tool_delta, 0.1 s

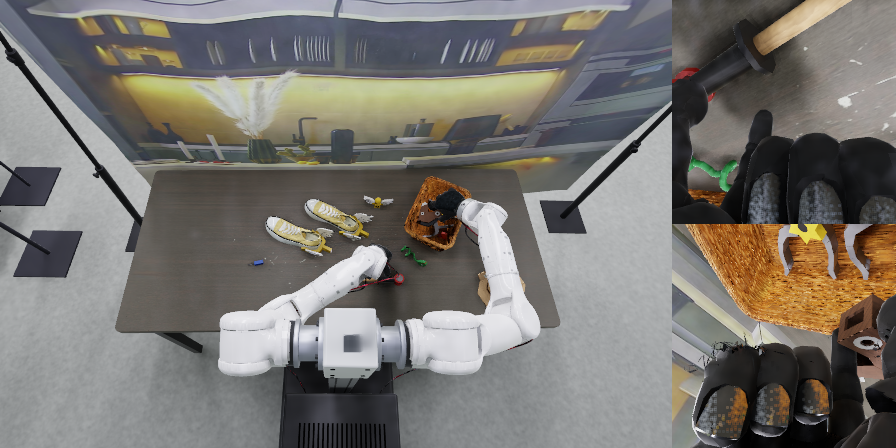R 394 1186 672, -20 98 -8, 35 -1 -94, 24, tips 4 -139 202, 5 -168 194, 2 -128 109, 15 -127 98, 24 -125 89. L 193 1289 487, 37 81 -46, -4 51 86, 39, tips -21 135 194, -12 179 190, -18 123 105, -6 123 92, 0 126 80. Camera 1347, 1 88 47, 100 -2 0

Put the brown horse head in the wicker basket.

R518497509500500500476t500500500i500500500l500500500 L498500500500500500503t500500500i500500500r500500500l500500500
